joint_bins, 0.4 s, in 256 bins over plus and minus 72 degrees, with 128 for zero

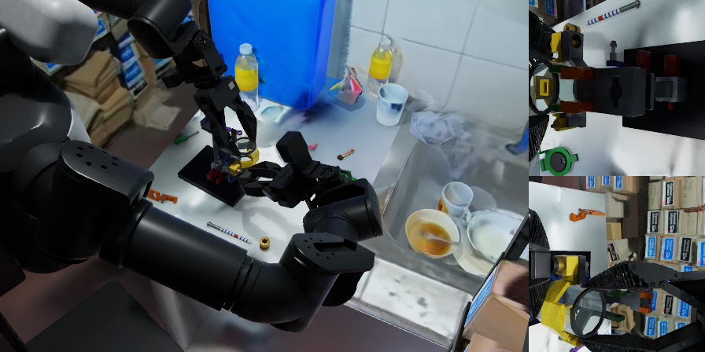R joints -61 -59 88 -88 -45 -18 55, 402 -102 127, -9 88 -46, 99 14 7, 26. L joints -85 30 -86 -102 -108 -61 11, 443 -55 157, 10 -49 -87, 98 19 1, 52. Camera -143 -708 1068, 46 46 -76, 71 -70 0

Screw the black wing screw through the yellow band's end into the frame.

125 128 128 125 131 133 129 0 128 128 128 128 128 128 128 29
